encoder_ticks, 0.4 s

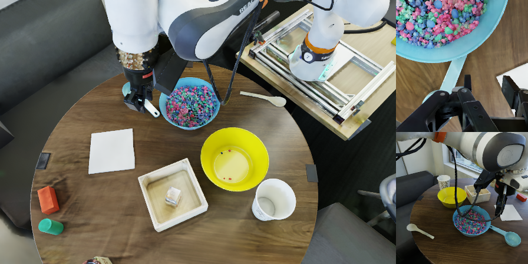R joints -2 25 -11 -85 4 116 47, 697 -135 97, 9 -2 -100, 88 47 7, 42. Camera 857 247 677, -32 -34 -89, -74 67 1
2021,2334,1928,1075,2095,3368,2577,42

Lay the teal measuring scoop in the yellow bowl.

2001,2361,1901,1105,2127,3312,2695,43
